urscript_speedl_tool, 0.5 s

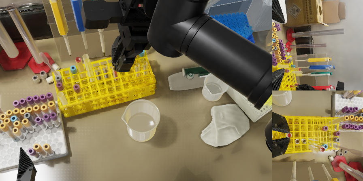R -47 724 404, -33 94 -8, -25 0 97, 11. L -262 614 179, -4 23 97, 100 4 3, 95. Camera 833, 0 91 42, 100 0 0

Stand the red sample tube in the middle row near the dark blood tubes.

speedl(in_tool([-0.010, -0.001, 0.033, 0.00, 0.01, 0.00]), a=5) # right
rq_move(242) # right
speedl(in_tool([0.000, 0.000, 0.000, 0.00, 0.00, 0.00]), a=5) # left
rq_move(0) # left
